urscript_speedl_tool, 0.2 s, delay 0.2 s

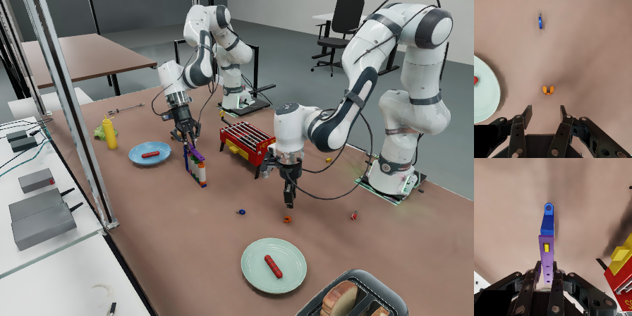R -190 649 1081, 28 86 -42, 83 0 56, 22. L 193 706 805, 12 99 -4, 27 0 96, 51. Camera 806, 0 55 84, 100 0 0

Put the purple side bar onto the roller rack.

speedl(in_tool([0.006, 0.002, 0.014, 0.00, 0.00, 0.00]), a=5) # right
rq_move(255) # right
speedl(in_tool([0.000, 0.000, 0.000, 0.00, 0.00, 0.00]), a=5) # left
rq_move(100) # left
